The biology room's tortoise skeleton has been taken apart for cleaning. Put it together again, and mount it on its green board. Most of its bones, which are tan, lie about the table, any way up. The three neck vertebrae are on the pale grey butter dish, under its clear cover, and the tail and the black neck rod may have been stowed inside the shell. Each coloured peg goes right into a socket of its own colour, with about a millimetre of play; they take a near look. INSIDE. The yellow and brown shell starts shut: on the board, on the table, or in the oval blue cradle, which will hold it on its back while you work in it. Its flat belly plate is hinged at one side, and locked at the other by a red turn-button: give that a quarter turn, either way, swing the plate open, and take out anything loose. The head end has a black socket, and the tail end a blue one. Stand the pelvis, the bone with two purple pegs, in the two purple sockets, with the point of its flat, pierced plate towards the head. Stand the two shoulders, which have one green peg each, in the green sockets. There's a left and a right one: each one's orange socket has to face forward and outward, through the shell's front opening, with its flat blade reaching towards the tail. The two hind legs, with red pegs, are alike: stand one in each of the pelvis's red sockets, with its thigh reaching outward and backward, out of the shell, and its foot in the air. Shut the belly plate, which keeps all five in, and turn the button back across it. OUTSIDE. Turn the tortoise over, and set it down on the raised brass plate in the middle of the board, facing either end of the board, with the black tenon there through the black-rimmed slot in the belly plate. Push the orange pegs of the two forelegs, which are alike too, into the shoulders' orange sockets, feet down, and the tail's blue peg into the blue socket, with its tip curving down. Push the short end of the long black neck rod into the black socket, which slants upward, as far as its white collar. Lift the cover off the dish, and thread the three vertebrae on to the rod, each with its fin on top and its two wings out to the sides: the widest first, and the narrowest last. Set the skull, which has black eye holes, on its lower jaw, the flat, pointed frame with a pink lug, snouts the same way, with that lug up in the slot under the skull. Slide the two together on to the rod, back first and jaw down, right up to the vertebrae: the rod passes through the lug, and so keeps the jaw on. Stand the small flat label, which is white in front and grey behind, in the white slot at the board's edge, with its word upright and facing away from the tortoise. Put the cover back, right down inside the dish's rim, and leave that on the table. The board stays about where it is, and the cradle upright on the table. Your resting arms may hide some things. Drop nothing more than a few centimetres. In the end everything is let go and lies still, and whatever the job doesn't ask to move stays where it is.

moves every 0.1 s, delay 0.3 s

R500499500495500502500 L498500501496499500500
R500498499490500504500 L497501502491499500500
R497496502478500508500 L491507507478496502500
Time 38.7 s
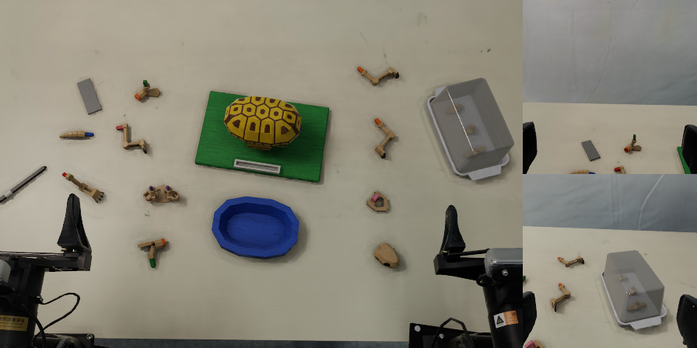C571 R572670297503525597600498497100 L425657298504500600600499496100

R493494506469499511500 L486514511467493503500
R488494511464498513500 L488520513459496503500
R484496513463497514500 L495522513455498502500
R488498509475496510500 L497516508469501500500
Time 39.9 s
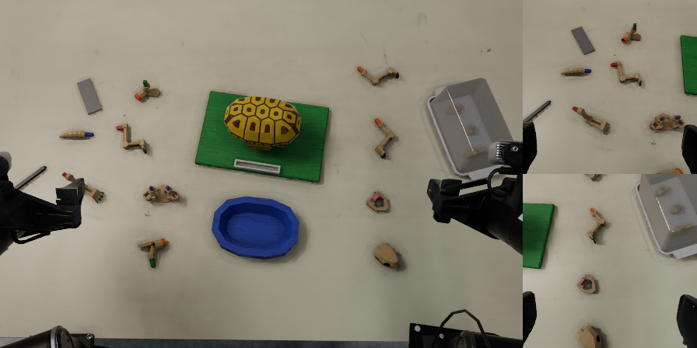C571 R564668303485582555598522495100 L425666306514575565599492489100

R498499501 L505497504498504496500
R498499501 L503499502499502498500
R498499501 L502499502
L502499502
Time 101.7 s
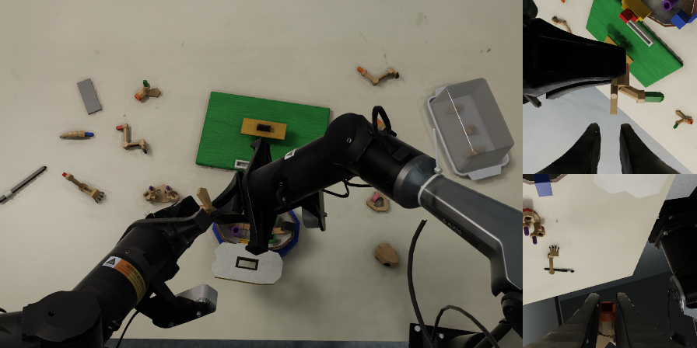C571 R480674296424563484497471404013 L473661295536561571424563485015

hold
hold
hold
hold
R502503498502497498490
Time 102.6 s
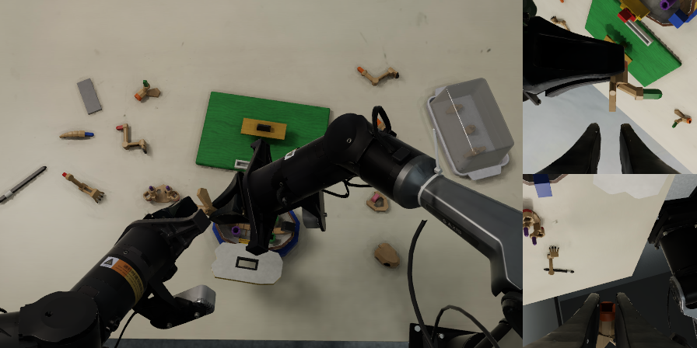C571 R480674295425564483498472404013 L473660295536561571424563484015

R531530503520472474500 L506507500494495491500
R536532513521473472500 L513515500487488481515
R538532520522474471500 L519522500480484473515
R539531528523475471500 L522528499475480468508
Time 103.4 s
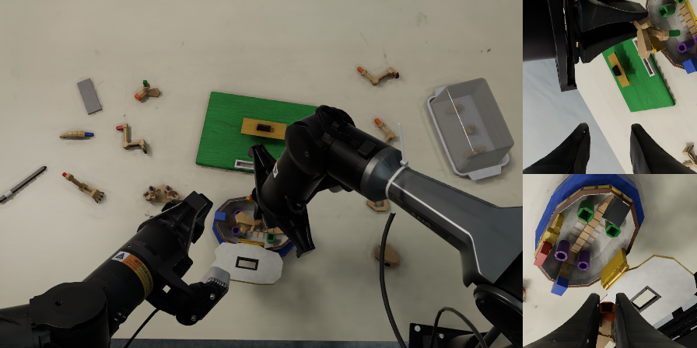C571 R498689297475595484543497410013 L478665295542562566452577458029

R508516517508491492500 L516529497468476469511
R502510511505495497500 L516530496467477470506
R499506508504497499500 L517532496467479470500
R499504506503497499500 L519537493466487473521
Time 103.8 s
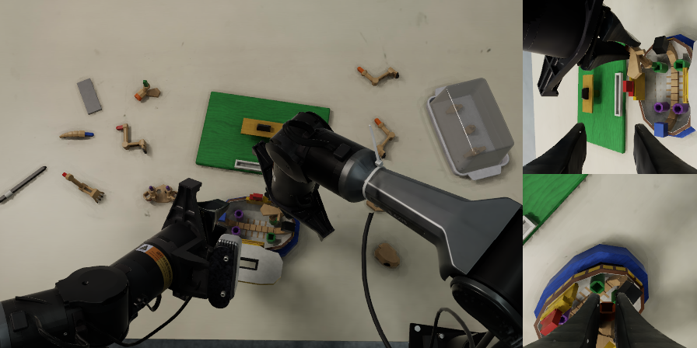C571 R507696304497600496559499419013 L484674294548567557493567427036

R500504505502498499500 L521541491467496475521
R500504505 L517532491467494475511
R500504505 L513521492465486475500
R500503505 L508512494464480476500
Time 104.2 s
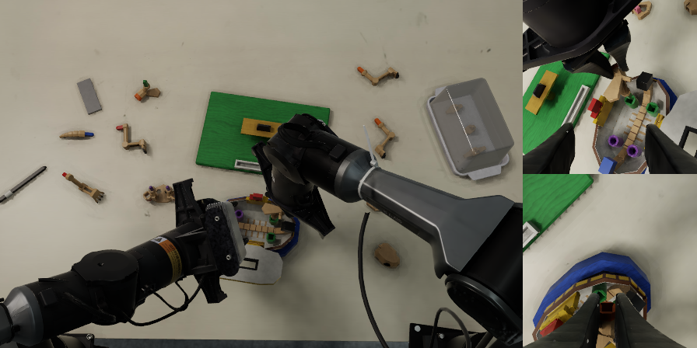C571 R507697305499600498560499420013 L489683294558568545528535411054

R500501503 L505509495463478477500
L503507496470482482500
L502506497477486487500
L501505497486492492500
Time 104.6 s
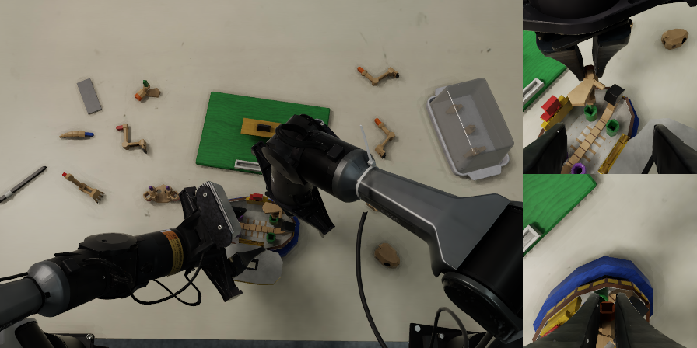C571 R507698306499600499561500421013 L493690293570564531545494411059

L500504497492496496500
L499504497495498498500
L499504497496499499500
L499504497497499499500
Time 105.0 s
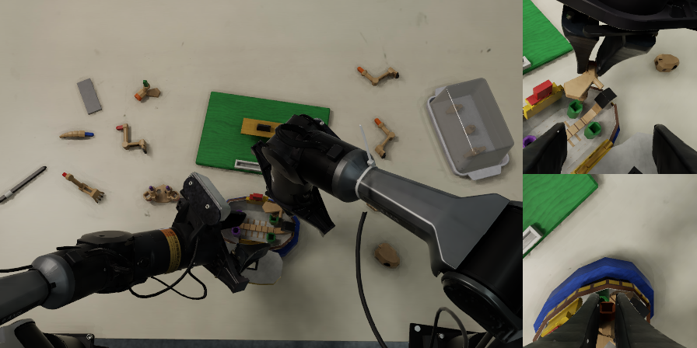C571 R507698307499600499562500421013 L494690292574561528555469422059

L499504497497500499500
L499504497
L499503498
L500502499
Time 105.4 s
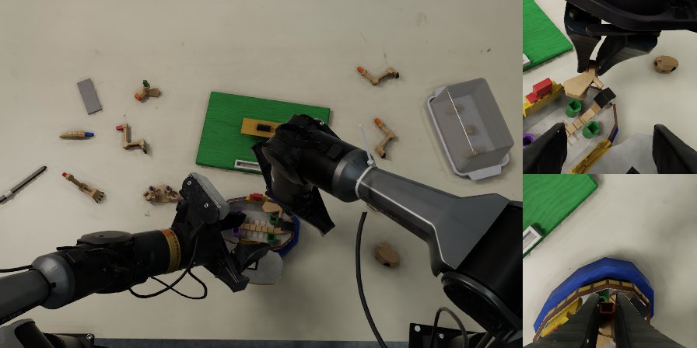C571 R507698307499600499562500421013 L494690292574561528555467424059

hold
hold
hold
hold
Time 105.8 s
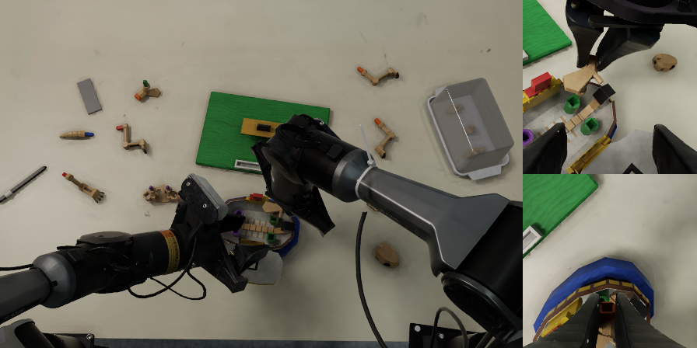C571 R507698307499600499562500421013 L494691292575561527555465424059

R499502500501499500500
R499504500
R499506500501499499500
R500507499501499498490
R501507498500499498504
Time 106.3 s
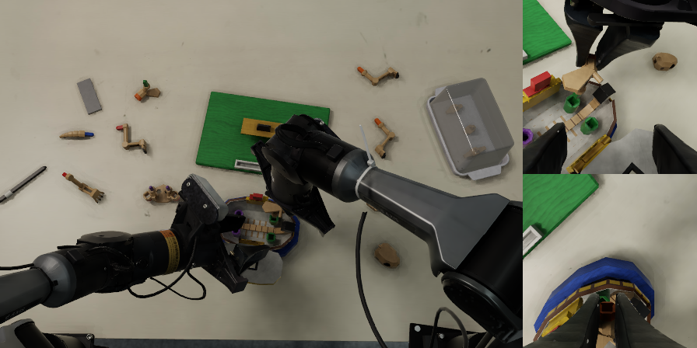C571 R507698307499600500562501421013 L494691292575561526555465424059

R501505498
R502504499
R502504499499501499490
R501505499
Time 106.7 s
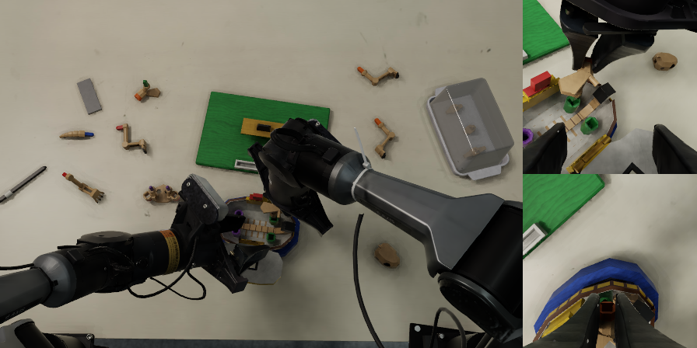C571 R506699307500600501564501423013 L494692292575561526555465424059

R501505499500501499504
R501505499
R501505499
R501506499500500499490
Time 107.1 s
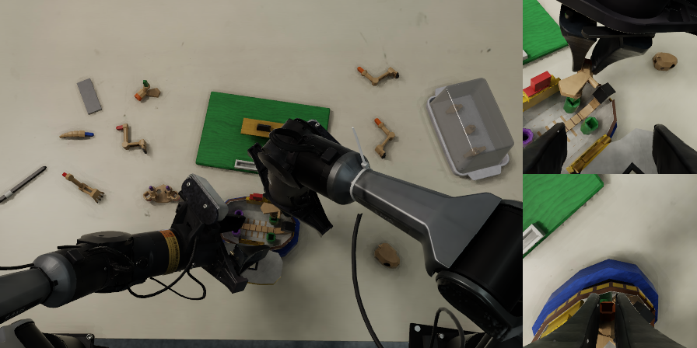C571 R506700307500600501564501423013 L494692292575561526555465424059

R501508499
R501510499499501499504
R501511499
R501510500
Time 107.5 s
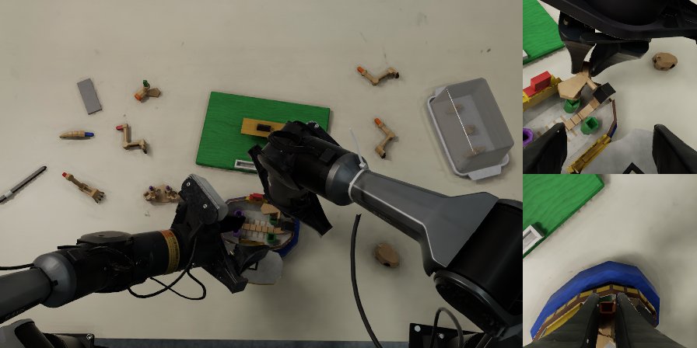C571 R506701307501600501564501423013 L494692292575561526555465424059

R501508499500501500490
R501506499
R501504499500501500504
R501502499
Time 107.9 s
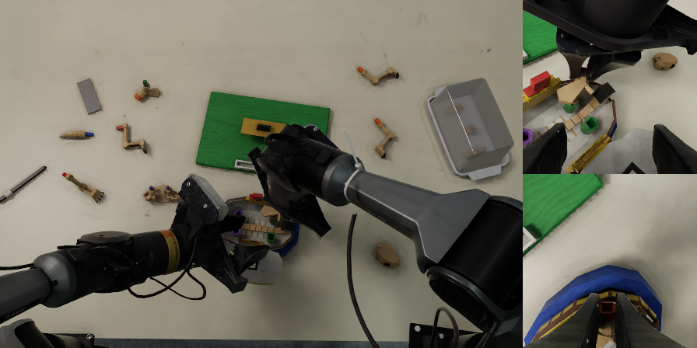C571 R507704307501600501564500423013 L494692292575561526555465424059

R501502499
R501502499499501500490
R501502499
R501502499499501500504
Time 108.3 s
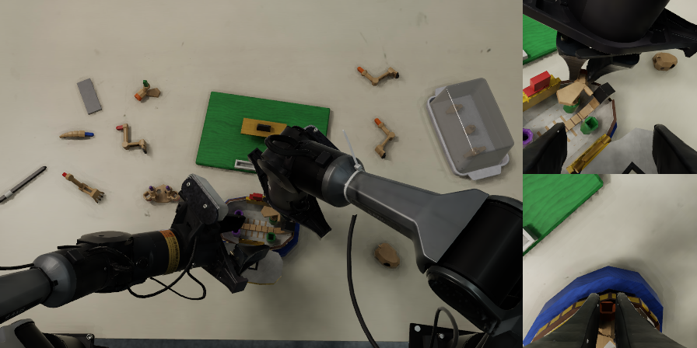C571 R507705307501600501564501423013 L494692292575561526555465424059

R500502499
R500502499
R500502499500500500490
hold
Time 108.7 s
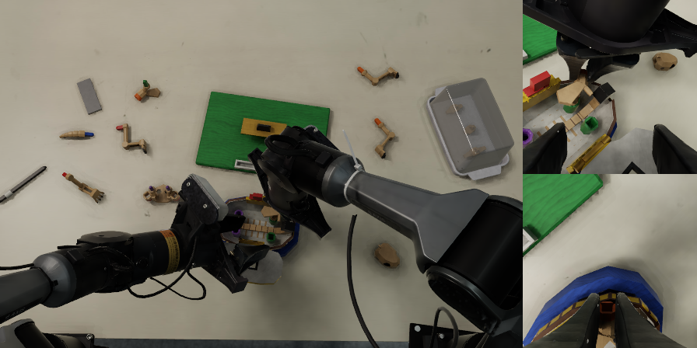C571 R507705307501600501564501423013 L494692292575561526555465424059

R500502499500500500504
hold
R500501499500500500514
R500501499500500500512
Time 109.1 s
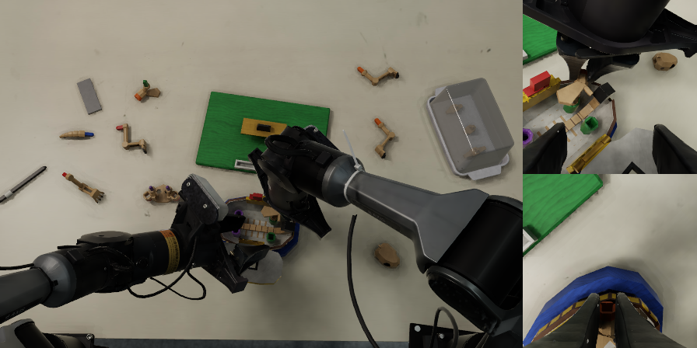C571 R507705307501600501564501423013 L494692292575561526555465424059

R500500500500500500507
R499497501
R499496501
R498496501
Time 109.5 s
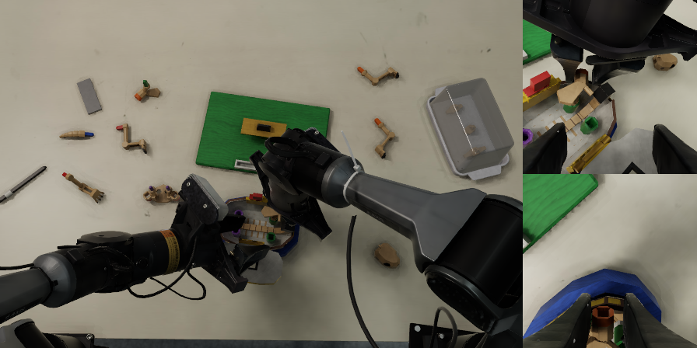C571 R507706306501600501564500423025 L494692292575561526555465424059

R499487501
R499477502
R499470501
R500468500
R500477500
R501486500
R500492500
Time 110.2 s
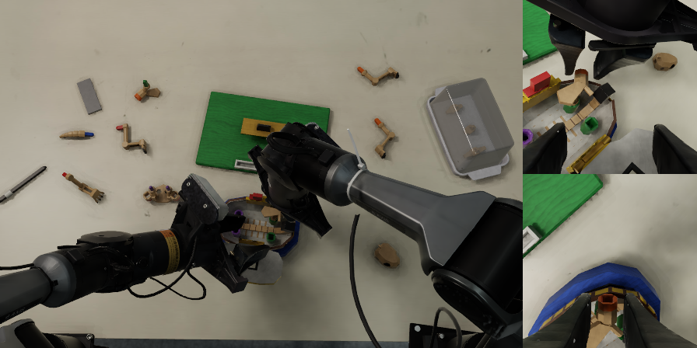C571 R507701307501600501563501423025 L494691292575561526555465424059

R500494499
R500494500
R500495500
R500495500
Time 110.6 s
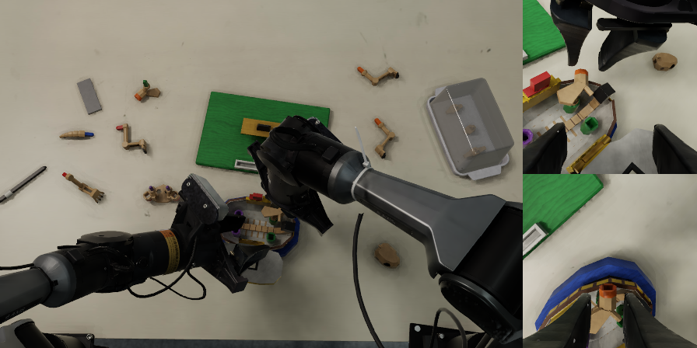C571 R507698307501600501563500423025 L494691292575561526555465424059

R500497500
hold
hold
hold
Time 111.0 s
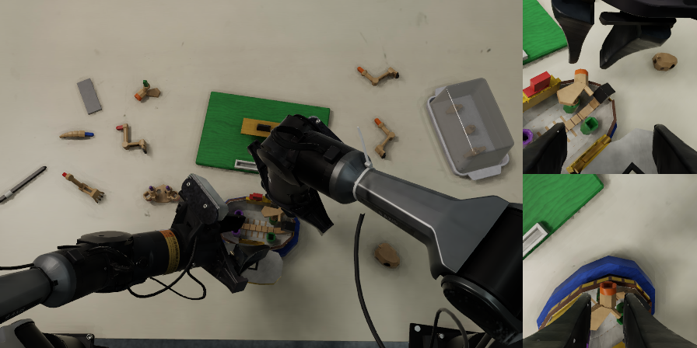C571 R507697307501600501563501423025 L494691292575561526555465424059

hold
R506497503501498501500 L500499507501498500495
R512493507501496501500 L499499514502496499495
R529485515503490502500 L496498534504490498500
R545480520505486503500 L494498551506485497500
R560476521507482502500 L487498565508480497486
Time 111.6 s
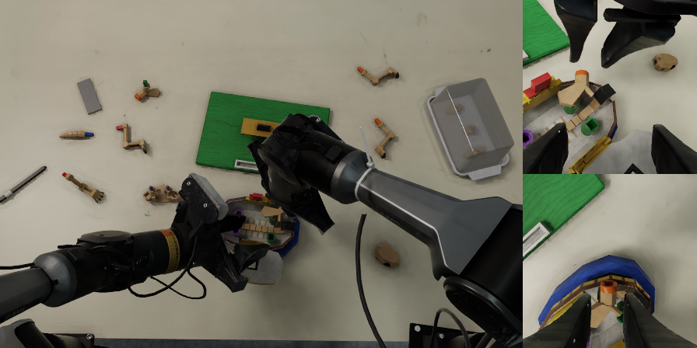C571 R507696307500600502564501423025 L494691292575561527555465424058

R566474520510480502500 L481498572510478498486
R569475515511478500500 L473500572510477500493
R571476511513477499500 L467502571511477502500
R571478503514476496500 L460505567510477504500
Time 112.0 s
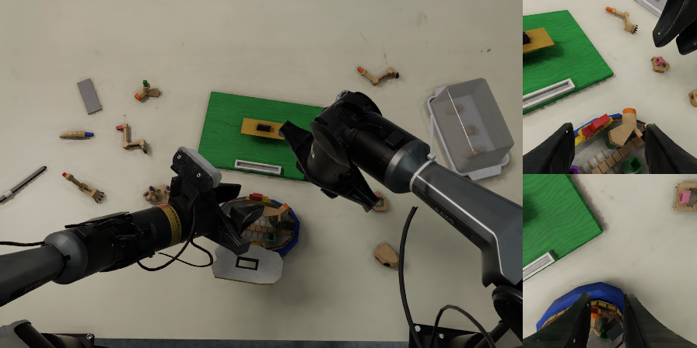C571 R521687313495600507574508434025 L491692309570557543567468433045

R572480498515475494500 L455507564510477505500
R571483490516475490500 L449508559509477507488
R570484485516475488500 L445510555508477508488
R561488481515477486500 L440511549507476509493
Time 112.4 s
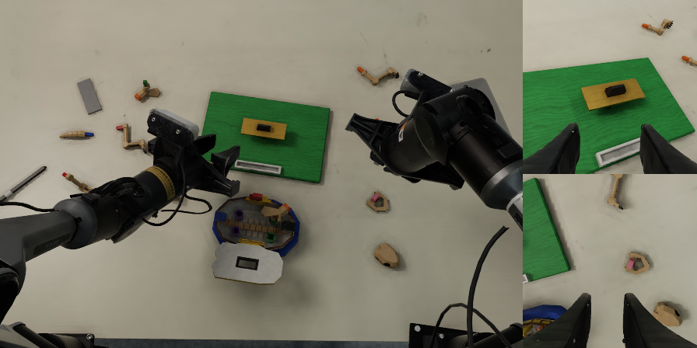C571 R545678316493598519588515455025 L481693331555553565583476450042

R552492481513480485500 L437513544506476510500
R536496485509485488500 L441512535504479510500
R524498490506489491500 L446511528503482510500
R512500496504494495500 L460508518502487508500
